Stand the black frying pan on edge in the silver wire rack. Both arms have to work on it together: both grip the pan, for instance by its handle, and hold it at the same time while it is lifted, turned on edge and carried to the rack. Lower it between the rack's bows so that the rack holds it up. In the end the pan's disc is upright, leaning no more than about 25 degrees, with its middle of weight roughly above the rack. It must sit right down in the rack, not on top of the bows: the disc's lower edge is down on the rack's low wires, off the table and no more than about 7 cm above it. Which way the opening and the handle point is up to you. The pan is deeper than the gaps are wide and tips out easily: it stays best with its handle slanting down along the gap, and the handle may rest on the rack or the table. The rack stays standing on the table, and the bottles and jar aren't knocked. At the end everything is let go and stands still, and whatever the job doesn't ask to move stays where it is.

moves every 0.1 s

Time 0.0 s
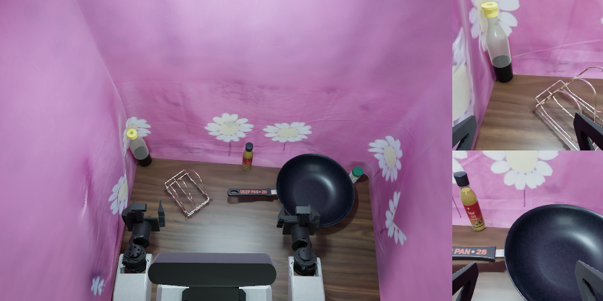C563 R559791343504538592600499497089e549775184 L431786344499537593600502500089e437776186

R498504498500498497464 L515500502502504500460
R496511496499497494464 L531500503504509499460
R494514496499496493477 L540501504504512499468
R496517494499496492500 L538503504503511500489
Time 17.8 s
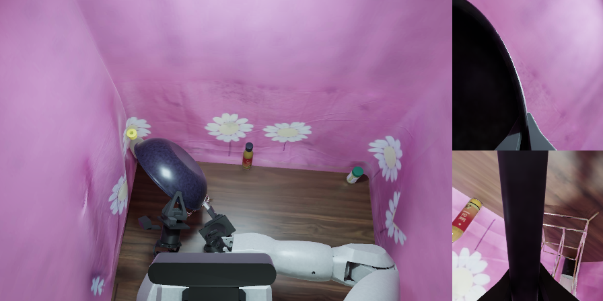C563 R491800333497577564416533456017e599757281 L463748339519450584554433448004e439776185

R496523497 L497522494
R497521499e496501503 L498520495
R498520500e497500504 L499520496
R499518502 L499519497
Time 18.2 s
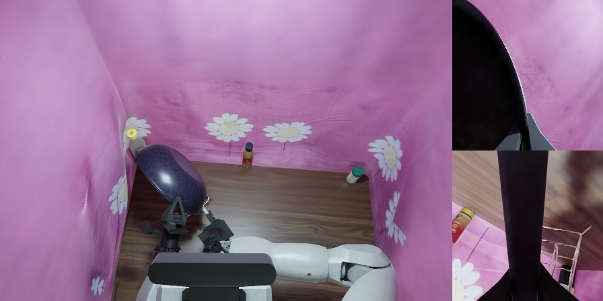C563 R489809332497577563416532456017e598758281 L462756338520450585553433448004e437775185

R500518502 L500518497
R501518502 L501517498
R501517502 L503517498
R501516503 L503515499
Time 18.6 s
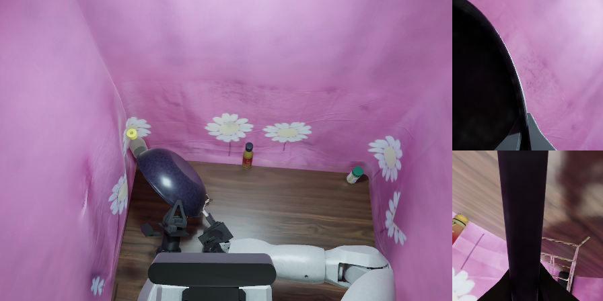C563 R489815332496577563416532456017e597759280 L462763338519450585554433448004e437775185

R502516503500501500490 L503515499500501501496
R502516503499501501490 L504515500
R502516503e499506491 L505514500500501502496
R502509503e500505492 L504508500
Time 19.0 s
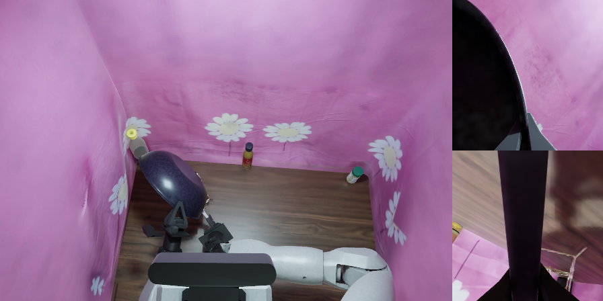C563 R489821332495578562416530456017e597761279 L462768339520452585554433449004e437776186

R503508502500501501490 L505506500
R502508503 L505507500500501501496
R502506503 L505506499
R502506502499501501490 L504505499500501501496
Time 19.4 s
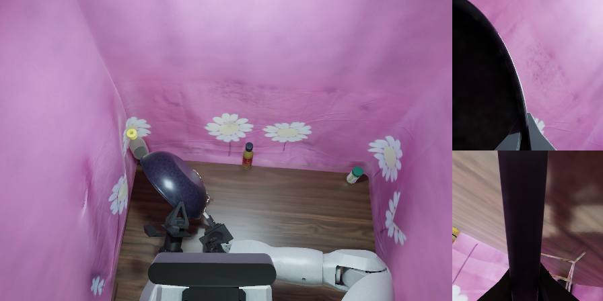C563 R489823332495578562415529455017e596761278 L463770339521452585555433449004e437776187

R502507502 L505505500500500502496
R502508502 L505506500
R502508502499501501490 L505506500499501501496
R502508502 L506506500499501502496
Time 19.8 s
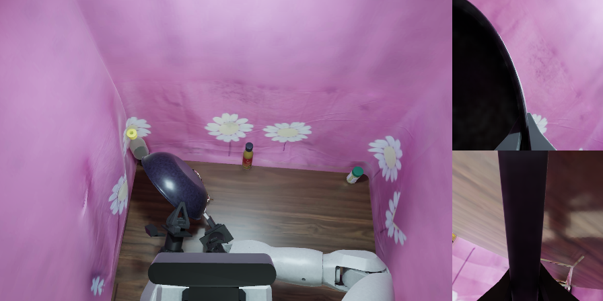C563 R489826332493579560415527455017e596762277 L463773340521454586556434451004e437776187

R502505502e501503495 L505504500
R503503503e501502495 L504501499
R503501503 L503500498
R503501503 L503500498
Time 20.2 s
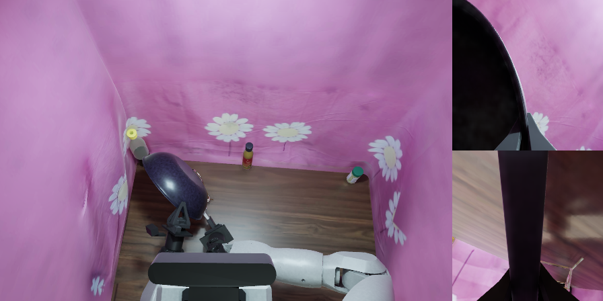C563 R489827332493580560415527455017e596762276 L464774340522455586557434451004e437776187

R503501503 L503500498
R503501503 L503500498
R502501502 L503500498
R502501503 L503499499
R502500503 L503499499
R502500503 L502500499
R502500503 L502499499
R502500503 L502499498
R502500502 L502499498
R502502503500501501490 L503501499
R502504503 L503502500
R502503502500500501533 L503502500500500500537
R501501502500500500533 L502500500500500500537
R500501500499500500528 L500501501499500500529
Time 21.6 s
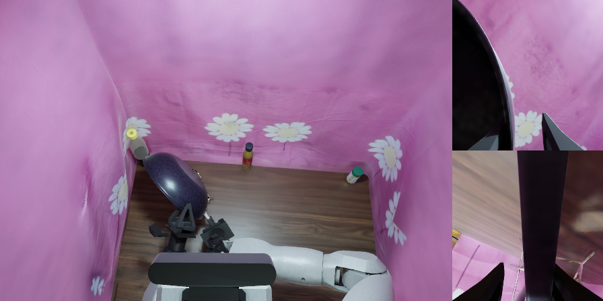C563 R490825337494577564413527459044e596762277 L467772339524453585555435448035e438776187

R497507489496498500508 L494505503498498500509
R498510485496498499500 L493507503498498501500
R499508488497498500500 L495505502
R498505493 L498503501
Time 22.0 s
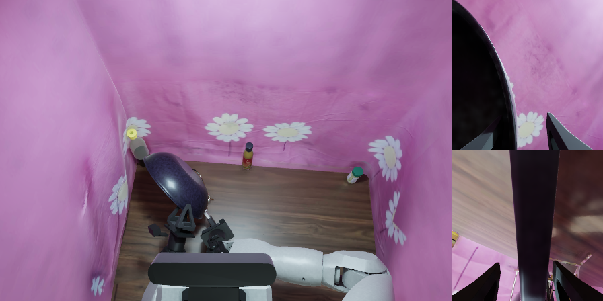C563 R489826335493578562414527457048e596762277 L466772339524453585556435448039e438776187

R500495493 L497506494
R501488489 L495509487
R501482485 L494513480
R502483485 L495514479
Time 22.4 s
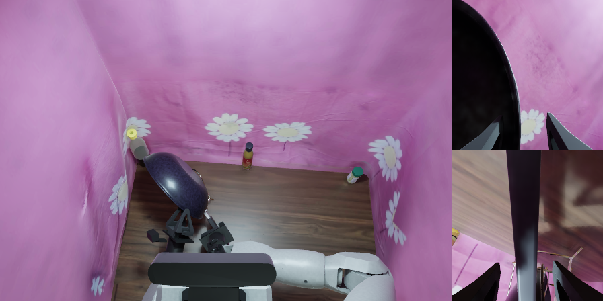C563 R489822330493578562414526456048e598762276 L465775335523453585556435449039e437775184

R503486488 L495512482
R503491492 L496508489
R503493494 L496506491
R502493494 L497505491
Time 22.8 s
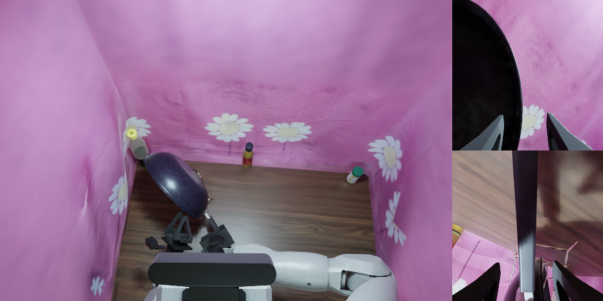C563 R489818327493578562414526456048e599761275 L463778330523454586556434449039e437773180

R502493494 L497505491
R502494494 L497506492
R502495495 L497505493
R502495495 L497505493
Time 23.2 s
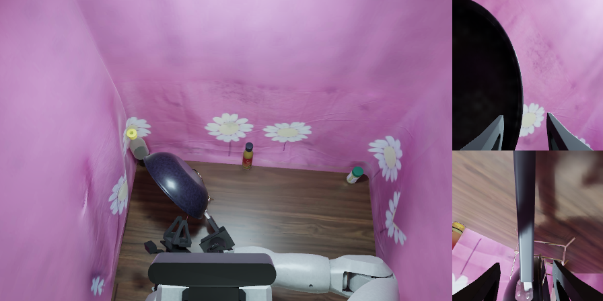C563 R489815325493578562414526456048e600761274 L463780327523454586556434450039e436772178

R502494495 L497505493
R502497497 L498504495
L498502498
hold
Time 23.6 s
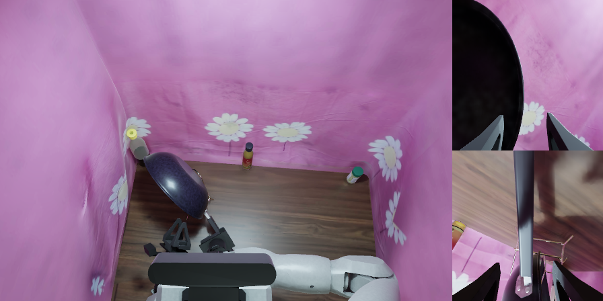C563 R489814324492578562414526456048e600761274 L462781326523454586556434450039e436771177

hold
hold
hold
hold
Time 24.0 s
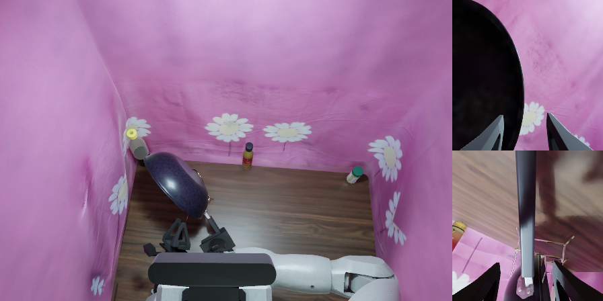C563 R490814324493578562414526456048e601761273 L462781326523454586556434450039e436771177

hold
hold
hold
hold
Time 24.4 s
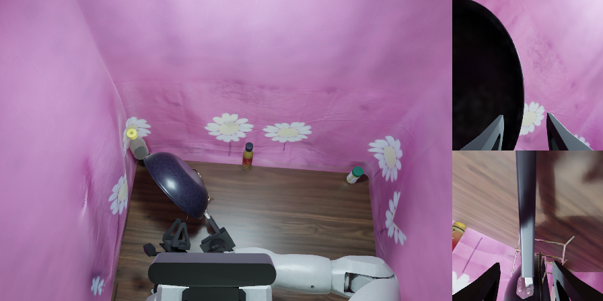C563 R490814324493578562414526456048e601761273 L462781326523454586556434450039e436771177

hold
hold
hold
hold
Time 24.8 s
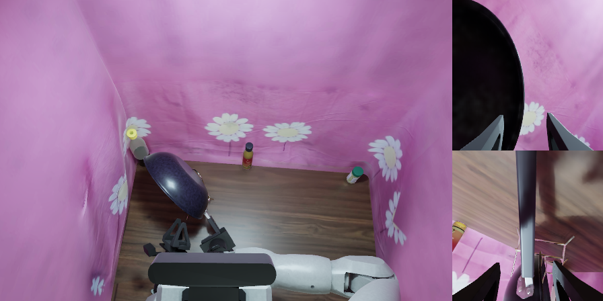C563 R490814324493578562414526456048e601761273 L462781326523454586556434450039e436771177

hold
hold
hold
hold
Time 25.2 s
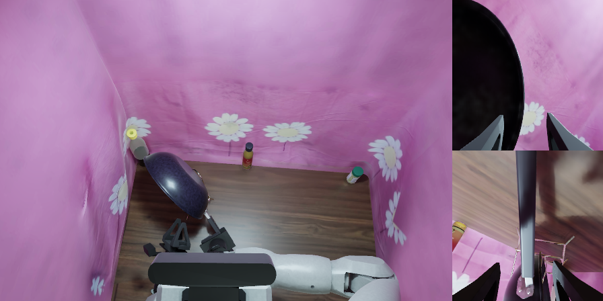C563 R490814324493578562414526456048e601761273 L462781326523454586556434450039e436771177

done
